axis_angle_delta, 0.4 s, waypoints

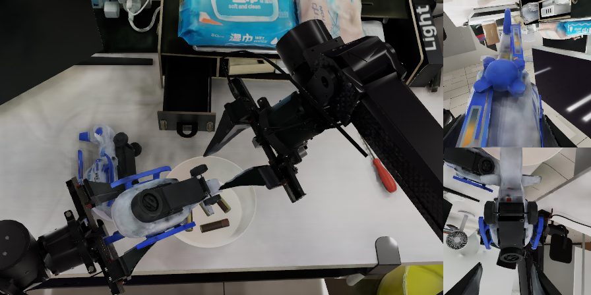R 270 -40 246, -21 73 -65, -88 -43 -20, 44. L 238 59 174, 42 -91 -2, 89 41 17, 71. Camera -5 -2 849, 45 -6 -89, -4 -100 5

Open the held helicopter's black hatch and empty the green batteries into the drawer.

right position: 0.1 -0.1 -0.4; rotation: -0.84 0.36 -0.42 2.1
left position: -0.1 0.0 0.1; rotation: -0.59 -0.58 -0.56 0.7; gripper: 3.1
